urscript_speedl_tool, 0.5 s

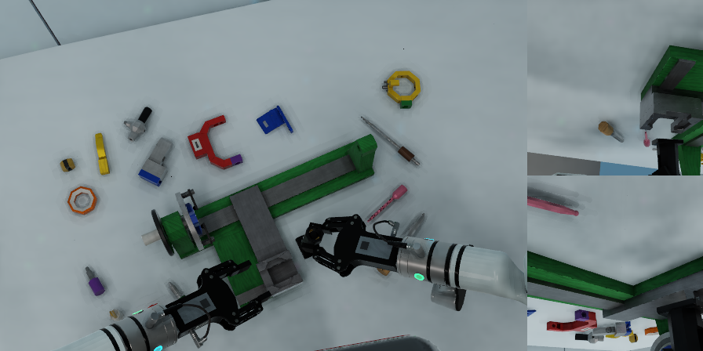R 77 964 175, -85 46 26, -35 -10 -93, 26. L -18 941 106, 77 47 43, -53 10 84, 46. Camera 1063, 0 96 27, 100 0 0

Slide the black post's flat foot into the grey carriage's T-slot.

speedl(in_tool([0.040, 0.014, -0.006, 0.07, 0.03, -0.12]), a=5) # right
rq_move(255) # right
speedl(in_tool([0.000, 0.000, 0.000, 0.00, 0.00, 0.01]), a=5) # left
rq_move(65) # left
